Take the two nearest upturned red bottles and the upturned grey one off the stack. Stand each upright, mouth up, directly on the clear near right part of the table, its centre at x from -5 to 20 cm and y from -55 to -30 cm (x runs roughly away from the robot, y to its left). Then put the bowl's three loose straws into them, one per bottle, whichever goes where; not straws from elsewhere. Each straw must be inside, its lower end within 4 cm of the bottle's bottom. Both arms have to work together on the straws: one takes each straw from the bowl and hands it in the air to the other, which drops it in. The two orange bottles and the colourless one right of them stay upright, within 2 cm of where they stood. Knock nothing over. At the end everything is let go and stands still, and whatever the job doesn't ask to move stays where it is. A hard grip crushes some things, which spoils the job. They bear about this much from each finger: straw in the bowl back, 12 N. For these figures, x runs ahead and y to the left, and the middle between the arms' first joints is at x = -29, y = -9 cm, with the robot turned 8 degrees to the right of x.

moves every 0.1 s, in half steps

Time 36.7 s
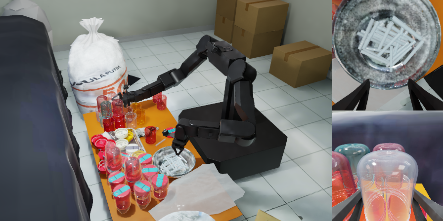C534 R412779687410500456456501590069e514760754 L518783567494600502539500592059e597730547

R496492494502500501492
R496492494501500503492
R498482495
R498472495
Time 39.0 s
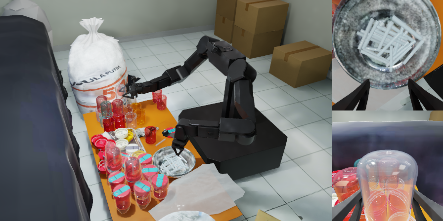C534 R426765694410500456456500590069e523760768 L518783567494600502539500592059e596725545

R559500519515498505490
R559500515531500513490 L499504510
R564498504538498518490 L500504506e491464490
R571508491538496513490 L500502506e489458490
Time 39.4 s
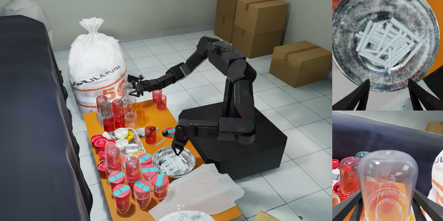C534 R436764699409500459460477588069e529758776 L518784568494600503539499592059e595723544

R573512486536496511490 L503494492
R570508489536496513490e525496524 L500494494
R569506491536496513490e524496521
R568510493534498512490 Le492468493
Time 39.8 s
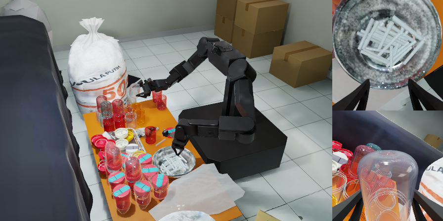C534 R448764698409502459464450578069e532756781 L518784568494600503539500592059e595720544

R568508493536496513490 Le490462492
R568508493536498513490 L502496494
R570508493538498513490 L503504503
R571510491536496513490 L504508506
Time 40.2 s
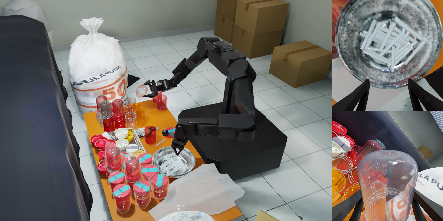C534 R460764698408503461472426561069e535753785 L517783567493600502539501592059e594716543

R568510493536496513490 L502506505
R568510494536498511490 Le491474495
R568508493536498511490 Le491472495
R568506493536498513490 L499492491
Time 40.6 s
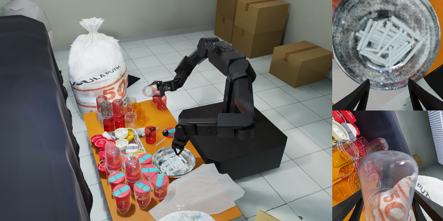C534 R472764698407503463481409538069e537751789 L518784568494600503539500592059e592714542

R568506494534498512490 L499498496
R570510495534498512490
R570508495536496513490
R570508495536498511490 Le494478498
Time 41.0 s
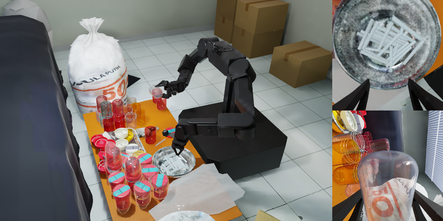C534 R484765698406503465492401512069e539749791 L518784568494600503539500592059e592713542

R569502497536498513490 Le492476497
R570502493532496511490 L501496496
R570504495534498512490e520508503 L506508500500500500466
R570504495534498512490e522514499 L512516502501500498466
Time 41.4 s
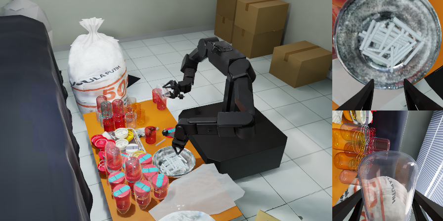C534 R496765698406502466504401483069e540749792 L517783567493600502539501592035e592711542

R547504493557496518490 L515520501501500498480
R522502493584494528490 L519526500
R504486489587494535490 L525530501500500494500
R496474486586492539490 L525530501500500494500e496492499
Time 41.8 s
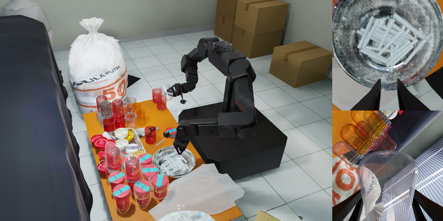C534 R500767700406505468522436427069e537750789 L519786567493600502538500592024e593711542

R502506482561492526490 L521530501e496490499
R506534477534494517490 L520524497498502495500
R503558484533496514490 L508510494
R497566490538498513490 L510514495499500497500
